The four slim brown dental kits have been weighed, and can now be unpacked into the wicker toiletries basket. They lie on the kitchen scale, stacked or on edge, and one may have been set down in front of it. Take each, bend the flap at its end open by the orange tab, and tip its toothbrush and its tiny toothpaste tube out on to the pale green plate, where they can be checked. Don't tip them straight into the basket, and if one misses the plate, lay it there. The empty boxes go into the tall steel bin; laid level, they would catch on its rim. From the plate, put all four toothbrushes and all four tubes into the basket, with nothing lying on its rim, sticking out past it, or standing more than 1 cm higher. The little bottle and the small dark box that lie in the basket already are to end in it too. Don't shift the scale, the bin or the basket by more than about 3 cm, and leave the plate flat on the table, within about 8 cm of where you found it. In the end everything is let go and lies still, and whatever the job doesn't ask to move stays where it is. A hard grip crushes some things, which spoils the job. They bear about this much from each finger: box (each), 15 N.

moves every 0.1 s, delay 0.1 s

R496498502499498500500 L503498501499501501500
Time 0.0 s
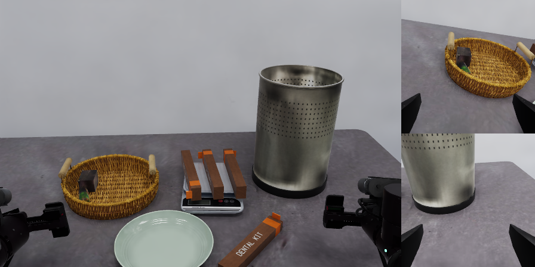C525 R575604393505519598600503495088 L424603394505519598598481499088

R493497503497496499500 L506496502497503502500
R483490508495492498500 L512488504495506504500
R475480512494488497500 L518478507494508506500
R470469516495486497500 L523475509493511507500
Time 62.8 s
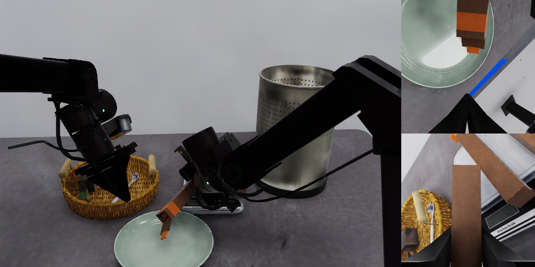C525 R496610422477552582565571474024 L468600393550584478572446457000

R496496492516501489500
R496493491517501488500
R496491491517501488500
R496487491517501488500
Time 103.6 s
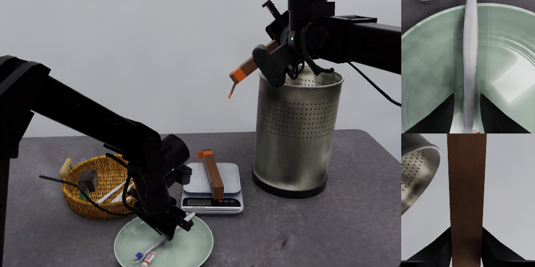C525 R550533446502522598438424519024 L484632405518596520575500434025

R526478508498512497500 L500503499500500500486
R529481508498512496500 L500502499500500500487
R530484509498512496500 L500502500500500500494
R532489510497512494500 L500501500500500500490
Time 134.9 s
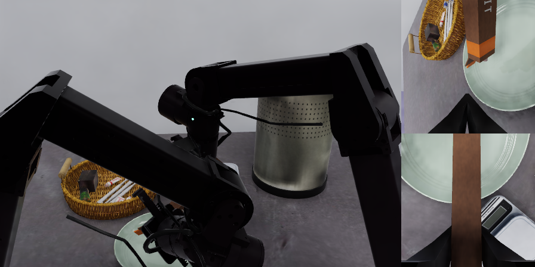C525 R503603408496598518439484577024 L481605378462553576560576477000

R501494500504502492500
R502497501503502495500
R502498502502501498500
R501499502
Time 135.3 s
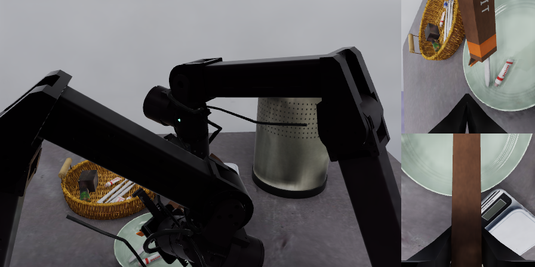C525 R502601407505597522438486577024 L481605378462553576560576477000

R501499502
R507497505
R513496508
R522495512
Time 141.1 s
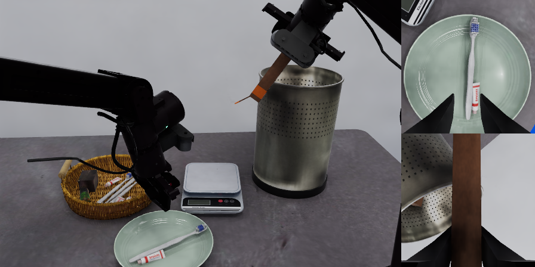C525 R550540440492568573421451537024 L484609399523596514551500414025

L502532498
L503531500500503500500
L504534501
L503529500500502500500
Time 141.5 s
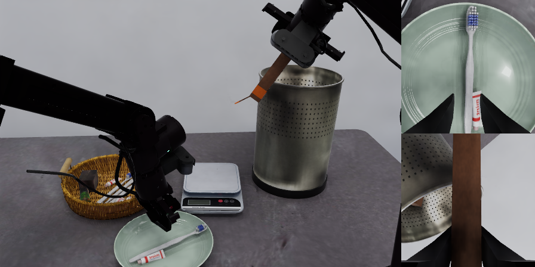C525 R550540440492568573421451537024 L485622398523597512549500413025

R501497500500499500500 L503521500
R502494501501498500500 L504517501
R505487503503496499500 L502516500
R506481504505495500500 L501512499
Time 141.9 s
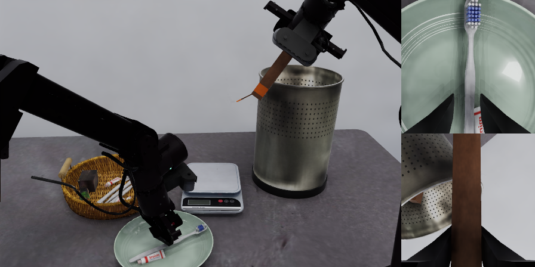C525 R551538441492566574420451535024 L485630398523596512548500412025

R510476508508493499500 L501508499
R513474513509491499500 L501507499
R517475520511490498500 L500505498500501500486
R518479523511490497500 L500503498500501500486
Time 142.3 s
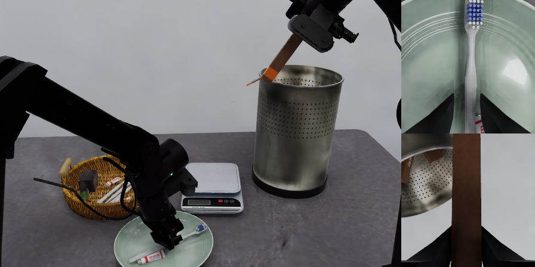C525 R557529446487559580418449524024 L486632399524596513548500412022

R510488515507492498500 L500502498499501501492
R510491516507492498500 L500501498499501501494
R515490522509492497500 L500501498500500501494
R511491518508494498500 L499501498
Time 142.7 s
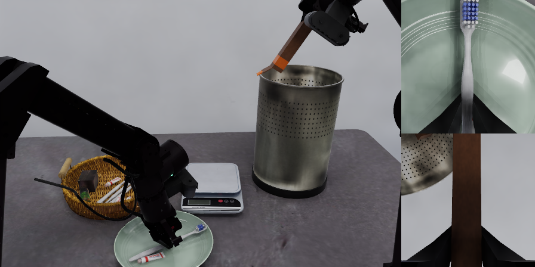C525 R563525453481551584415449511024 L486633398524596512547500412010

R513494519508494497500 L499501499500500500490
R514493522510492496500 L499501499500500500491
R512495518508494497500 L499501499500500500491
R512496517507495496500 L499498499
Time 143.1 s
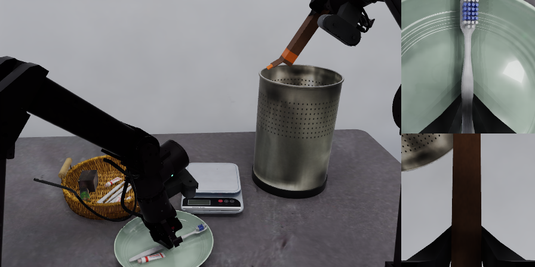C525 R570524461477543588413451501024 L486633398524596513547500412009

R509495516507494496500 L499495499
R511497517507495497500 L499494499
R506498511504497498500 L500495500
R503496508504496498500 L501490501
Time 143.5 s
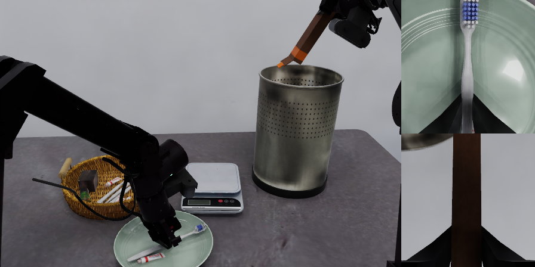C525 R575523468475537589411455494024 L485632398523597512547500412009

R503497507504497498500 L501487502
R505498508503497498500 L501486502
R503499507503498499500 L501488501
R503501506502498499500 L500490500
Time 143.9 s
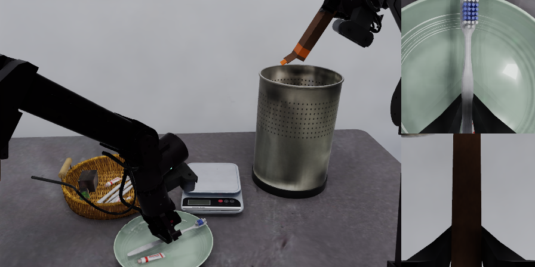C525 R577522470474534590410458490024 L486628398523596512547500412009

R501499503 L501492501
R501499503501498499500 L501492501
R501499504502498499500 L501491501
R502500504 L501491501
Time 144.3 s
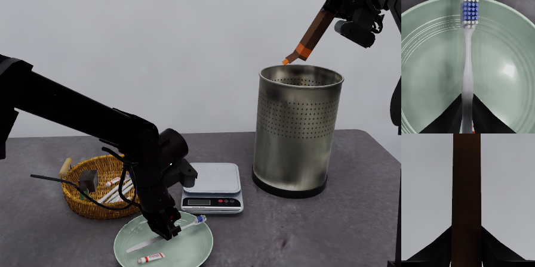C525 R578522472473532591410459488024 L485626398523597512547500412009

R501500503 L501493501
R499501502 L501496501
L501497501
L502497501
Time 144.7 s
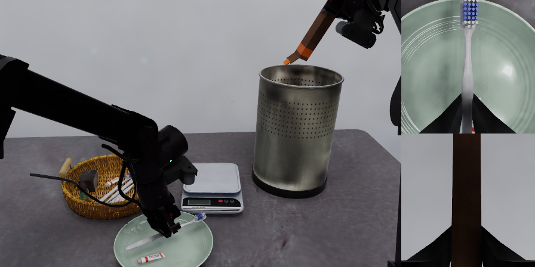C525 R579522473473532591410459487024 L486625398523597512547500412009

L502497501
L501497502
L501498501
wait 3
L499492502500498500491
L498485503500496500491
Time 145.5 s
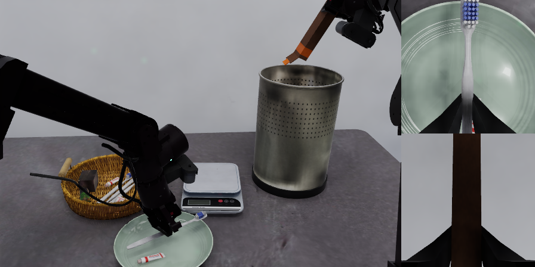C525 R578522473472531591410459486024 L486624398524596512547500412009

L491478511500493500491
L484477518499490501491
L482479519499490501491
L480485521499491501491
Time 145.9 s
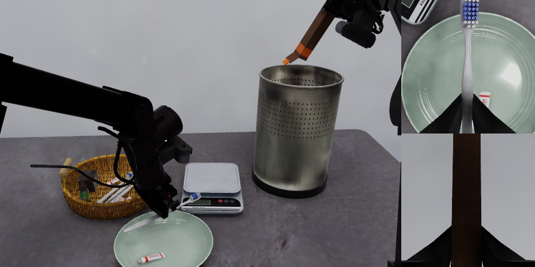C525 R578522473472531591410459486024 L483615403523596515555500417009

L477490525499491501491
L475492528499490501491
L483496518499494501491
L484498518499495501491
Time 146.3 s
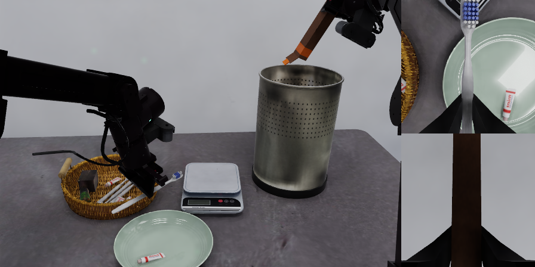C525 R578522473472531591410459486024 L474610413521596518566500425009

L481500524499493501491
L476500530499491500491
L483501520499494500491
L484502519499495500491
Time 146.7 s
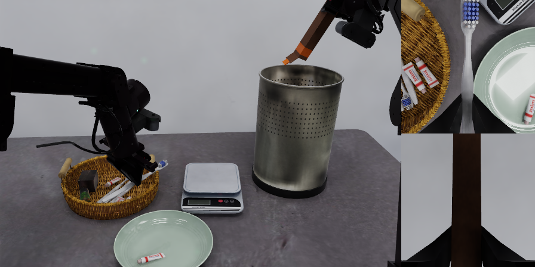C525 R578522473472531591410459486024 L466609423518596520573500432009

L482503523499493500491
L477504529499491500491
L483504520499494500491
L484507519499494500491
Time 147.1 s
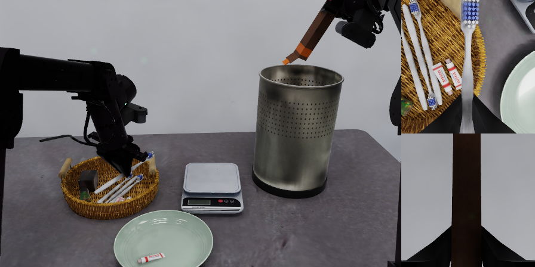C525 R578522473472531591410459486024 L459610432516596521579500439009

L482509523499492500491
L477511529499490500491
L483509520499493500491
R499504500499500500500 L486514517499493500491
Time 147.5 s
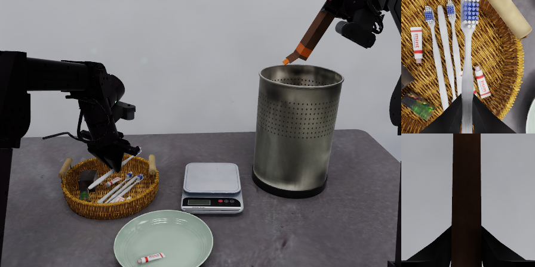C525 R578522473472531591410459486024 L451612441514596523585500448009

R498507501498500500500 L485520520499492500491
R497510502497500500500 L480524525500490500491
R495522503494500499500 L484528519500490500491
R492536505490501499500 L492530512500492500491
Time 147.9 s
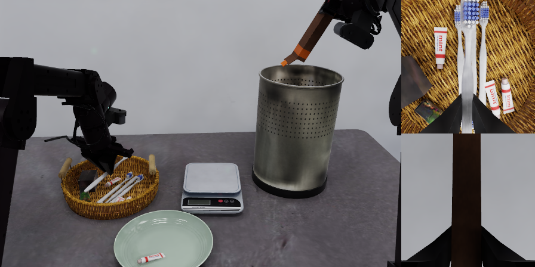C525 R577524473471533590410459486024 L444619448512597523590499457009

R494529504492501499500 L498523506500495500491
R494527503492501499500 L499518503
R494531504490501499500 L499515502
R495528503491501499500 L499513501
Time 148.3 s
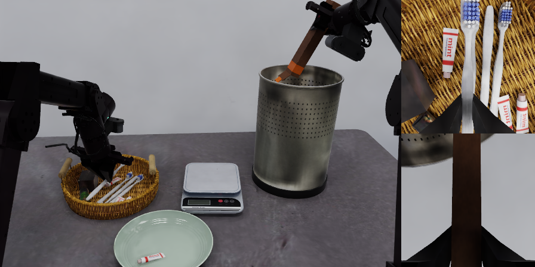C525 R573534475471542586409459490024 L443626450510596524593499463009

R497522502493501500500 L499511500
R499515501496501499500 L499509500
R499511501497501500523 L499508500500500501514
R500508501498501500523 L499507500499500501511
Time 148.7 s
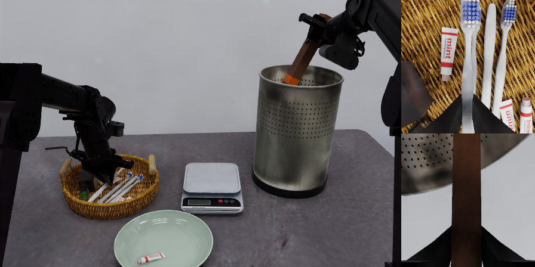C525 R571542476471549582409459493028 L443628450510596525593500463010

R502504500499501500514 L499506500499500501508
R502503500 L499505499
R502502500 L499497499
R502501500 L499490499
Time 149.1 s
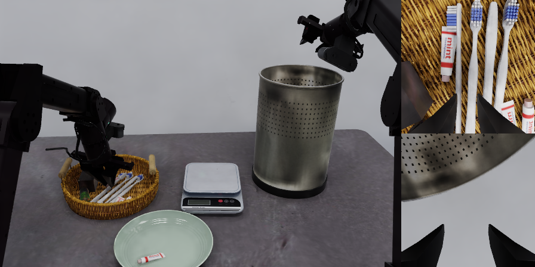C525 R571543476471550582409459493045 L443629450510597524593500463019

R502500499 L501477496499503500500
R502498498 L503467492499506501500
R502497498 L504471491499506501500
R502495497 L509479481498508501512
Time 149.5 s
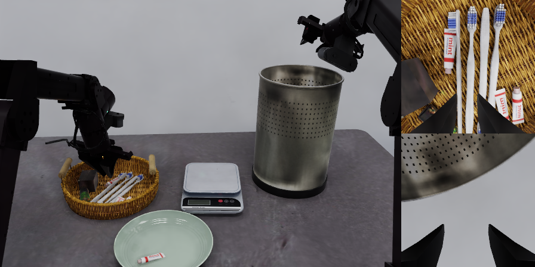C525 R571543476472550582409459494045 L444619449510597524592500460019

R503492496 L512485472497509501512
R503492495 L514483467498510501506
R502496496 L510489478499507501500
R501496494 L510494477498506501500
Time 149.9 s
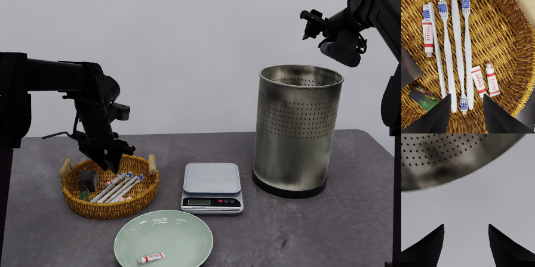C525 R572539474472549582409459494045 L449612440511597522587501451031

R501493491 L511498471498507501500
R502489489 L515495465498509501500
R501489491 L512495477499507501500
R499492488 L510498476499507501500
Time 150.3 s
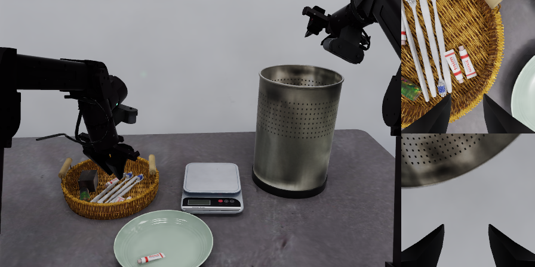C525 R573537472473550582409459495045 L454610430512597519582500443031

R498494483 L511501470499508502500
R498493480 L515499465499509501500
R498495486 L512499477500506501500
R499498487499500500540 L511501478499506501500
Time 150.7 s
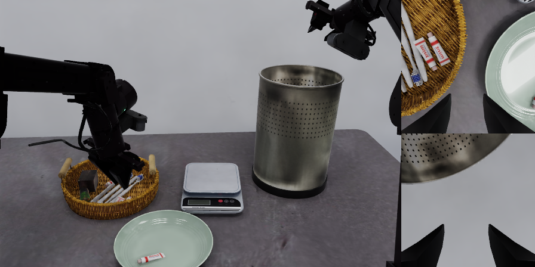C525 R572534466473549583409459494045 L459609419513598516576501435031

R498500484499500500540 L512503472499507501500
R498497480500500499528 L515503465499508501500
R498496486501500499509 L511502476499506501500
R498497489 L510505478499505501500
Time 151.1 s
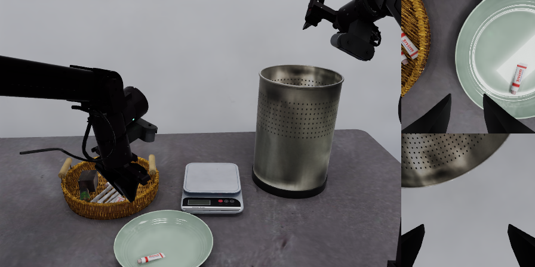C525 R572533460473550582409459495086 L465610408513598513570501428031

R498499488 L512509473499506501500
R498498485 L516509467499508501500
R499497489 L511506478500506500500
R499498493 L507510484500505501500
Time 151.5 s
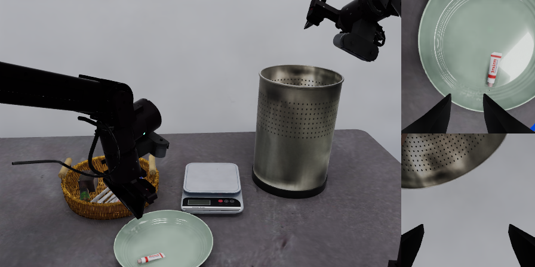C525 R571532455473550582409459495087 L470612398513599510563500422031

R499500494 L506514486500505501500
R500499494 L507514486500505501500
R499498494 L506511489500504500500
R499499495 L505509492
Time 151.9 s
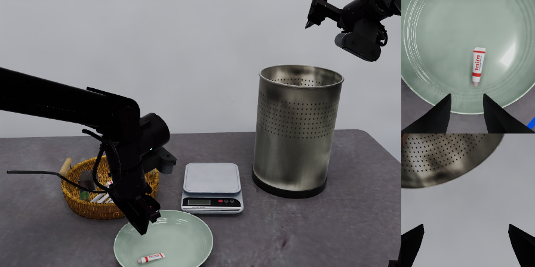C525 R571531453473550582409459495087 L473617392512599509557500418031

R500500496 L503508493500502500500
R500500497 L502507496
R500500497 L501507498500502500500
R500500496 L501507499
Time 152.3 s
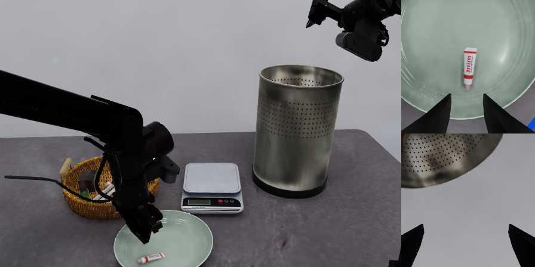C525 R571531452473549583409459494087 L474620390512599509555500417031

R500500496 L501509498500503500500
R500500497 L501509498500503501500
R500501498 L500505498
R500501498 L500502499
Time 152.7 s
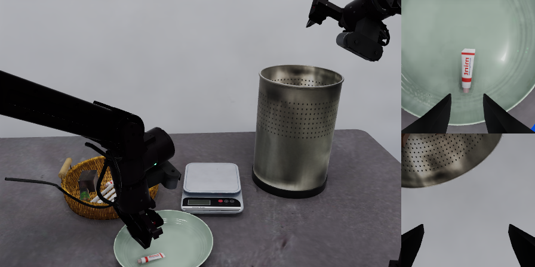C525 R571531451473549583409459494087 L474622389512599508554500416031

hold
hold
hold
hold
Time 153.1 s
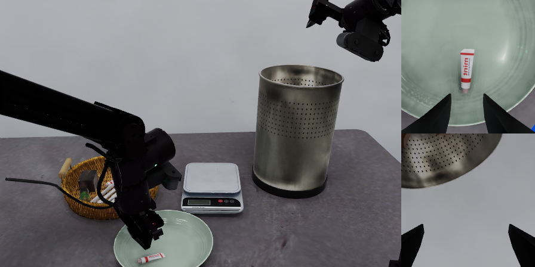C525 R571531451473550582409460494087 L474623389512599508553501415031

hold
L500505501499501502500
L501508502498501503500
L501516503496501507500
L502521503495502510500
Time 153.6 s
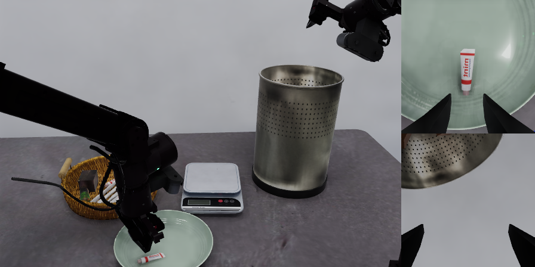C525 R571531451473550582409460494087 L475625389509599506552500415031

L500521501496501508500
L498516499497501505500
L499511500
L500509500
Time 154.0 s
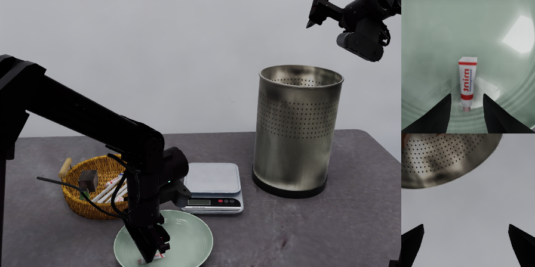C525 R571531451473550582409460494087 L475633390500600501551500414031

L500507500
L499506500
L499504500500500500469
L499503499500500500469
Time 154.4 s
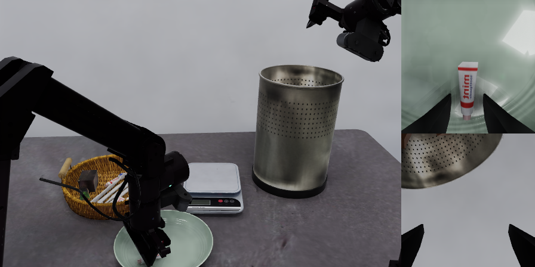C525 R571531451473550582409460494087 L475635389501600500550500414024

L497502502501499501482
L497502503502499502491
L497503503501499502491
L497503503501499502491
L497498503
L497494503
L497485502
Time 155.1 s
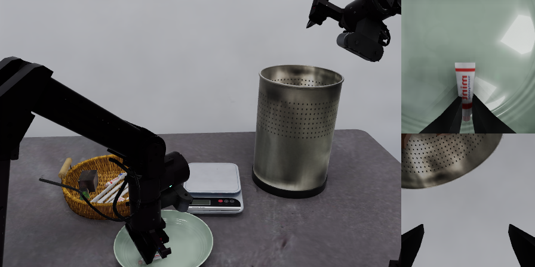C525 R571531451473550582409460494087 L475634389501600501550500414009

L499476499
L499478498
L499484497
L499492497
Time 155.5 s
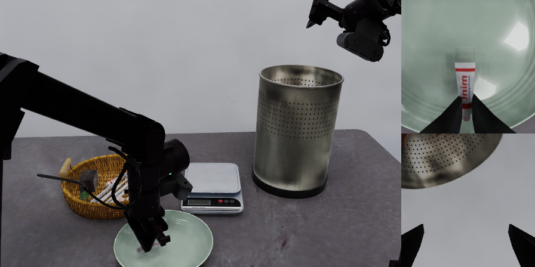C525 R571531451473550582409460494087 L475628390500600502550502414009

L500495498
L500498498
L501498498
L501498499
L501498499
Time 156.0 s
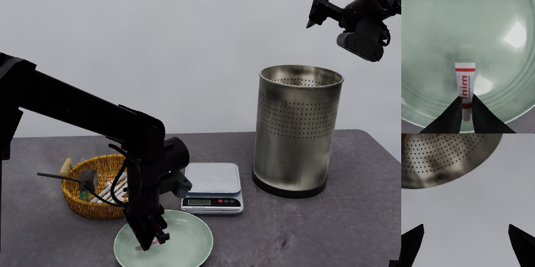C525 R571531451473550582409460494087 L475627390499600501551501414009

hold
hold
hold
hold
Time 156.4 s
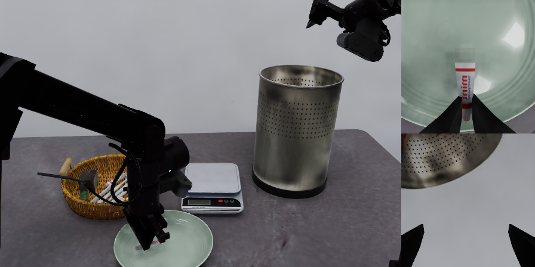C525 R571531451473550582409460494087 L475627390500600501551501414009

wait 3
L499495501502501499491
L497490503504503499491
L489480514508507499491
L481473524512510500491
